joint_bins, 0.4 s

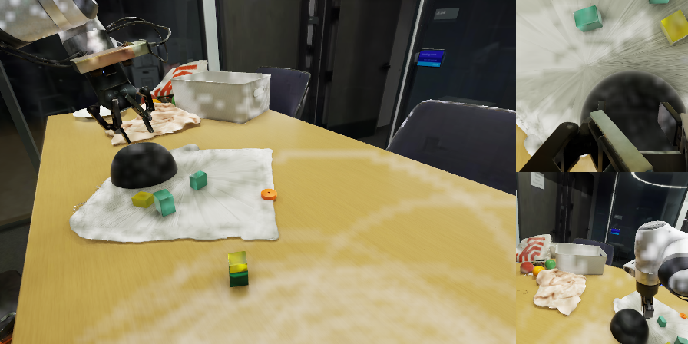R joints -3 10 39 -123 -34 125 -21, 482 254 123, 15 -29 -95, -96 20 -21, 54. Camera 161 -338 334, 71 53 -46, 59 -80 -1

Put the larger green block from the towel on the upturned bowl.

117 99 118 99 173 150 79 156
